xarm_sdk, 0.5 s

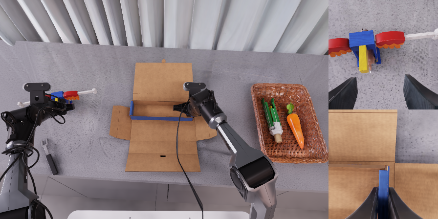R 445 -118 46, 35 3 -94, -1 -100 -3, 8. L 403 376 152, 63 8 -78, 12 -99 -1, 49. Camera -3 -10 854, 49 0 -87, 1 -100 0
right.set_servo_cartesian([444.9, -118.2, 46.1, -178.0, -20.2, -1.2])
right.set_gripper_position(67)
left.set_servo_cartesian([403.4, 376.1, 152.5, -179.1, -39.1, 6.1])
left.set_gripper_position(414)

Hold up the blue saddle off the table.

right.set_servo_cartesian([444.8, -124.6, 64.5, -179.5, -22.4, -0.4])
right.set_gripper_position(0)
left.set_servo_cartesian([407.3, 393.6, 150.2, -179.7, -35.0, 11.0])
left.set_gripper_position(424)
